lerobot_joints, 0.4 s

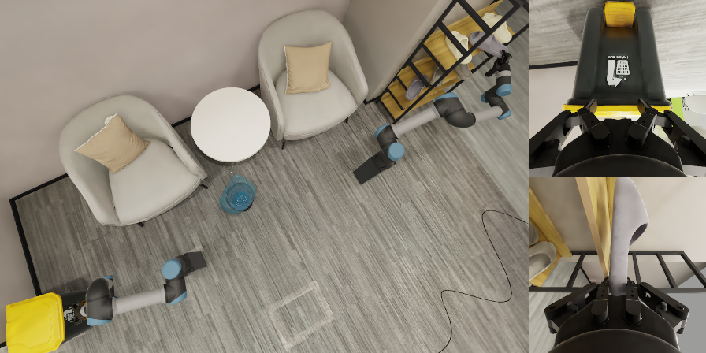R joints -278 -39 51 -192 -28 -90, 229 -1721 309, 81 -59 -1, 1 0 100, 19. L joints -105 -23 92 -224 -87 -182, 62 1660 -184, 18 89 -41, -98 19 0, 81. Camera -149 265 1869, 22 -11 -97, -46 -89 0
{"right_j1.pos": -278.3, "right_j2.pos": -38.9, "right_j3.pos": 51.0, "right_j4.pos": -191.6, "right_j5.pos": -27.6, "right_j6.pos": -90.4, "right_grip.pos": 22, "left_j1.pos": -104.9, "left_j2.pos": -23.0, "left_j3.pos": 91.7, "left_j4.pos": -224.0, "left_j5.pos": -86.5, "left_j6.pos": -181.8, "left_grip.pos": 95}

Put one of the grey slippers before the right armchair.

{"right_j1.pos": -277.3, "right_j2.pos": -44.1, "right_j3.pos": 57.2, "right_j4.pos": -188.5, "right_j5.pos": -34.1, "right_j6.pos": -83.5, "right_grip.pos": 0, "left_j1.pos": -104.9, "left_j2.pos": -23.0, "left_j3.pos": 91.7, "left_j4.pos": -224.0, "left_j5.pos": -86.5, "left_j6.pos": -181.8, "left_grip.pos": 95}
